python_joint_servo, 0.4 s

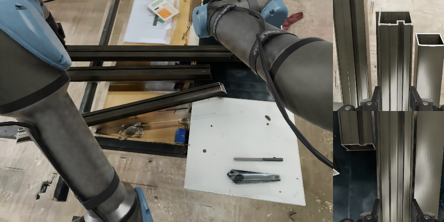R joints -69 -124 -82 -65 89 -73, 690 -130 67, 0 -1 -100, 100 7 0, 41. L joints -56 -124 -83 -64 89 -60, 642 523 67, 0 0 -100, 100 8 0, 41. Camera 75 -2 751, 45 11 -89, 12 -99 -6
right.servo_j([-1.199, -2.172, -1.434, -1.129, 1.548, -1.273])
right.gripper.move(0.041)
left.servo_j([-0.969, -2.165, -1.446, -1.120, 1.556, -1.052])
left.gripper.move(0.041)

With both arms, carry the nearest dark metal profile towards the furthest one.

right.servo_j([-1.201, -2.199, -1.438, -1.095, 1.548, -1.273])
right.gripper.move(0.026)
left.servo_j([-0.969, -2.186, -1.463, -1.084, 1.556, -1.051])
left.gripper.move(0.026)
